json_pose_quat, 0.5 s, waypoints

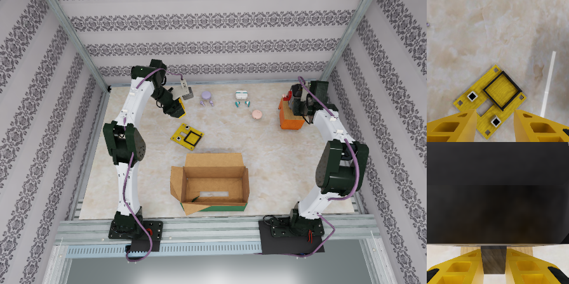R 466 -367 160, 68 -5 -74, -8 -100 -1, 15. L 437 129 184, 1 -55 -84, -96 -24 14, 29. Camera -151 2 956, 49 0 -87, -2 -100 -1
{"right": {"position": [0.466, -0.367, 0.160], "rotation": [0.011, 0.931, -0.039, 0.363], "gripper": 0.015}, "left": {"position": [0.437, 0.129, 0.184], "rotation": [0.224, 0.768, -0.573, 0.176], "gripper": 0.029}}

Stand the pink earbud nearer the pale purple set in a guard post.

{"right": {"position": [0.460, -0.329, 0.224], "rotation": [0.013, 0.928, -0.041, 0.371], "gripper": 0.000}, "left": {"position": [0.437, 0.129, 0.185], "rotation": [0.224, 0.768, -0.573, 0.177], "gripper": 0.030}}
